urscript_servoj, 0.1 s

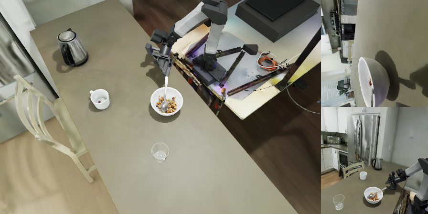R joints -46 89 39 -15 -65 26, 281 -58 98, 78 50 -38, -31 -23 -92, 74. Camera 772 551 1094, -30 -40 -86, -80 60 0
servoj([-0.8033, 1.5607, 0.6794, -0.2554, -1.1352, 0.4489])
rq_move(0)

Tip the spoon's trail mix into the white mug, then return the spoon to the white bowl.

servoj([-0.8381, 1.4895, 0.7623, -0.5784, -1.1100, 0.2763])
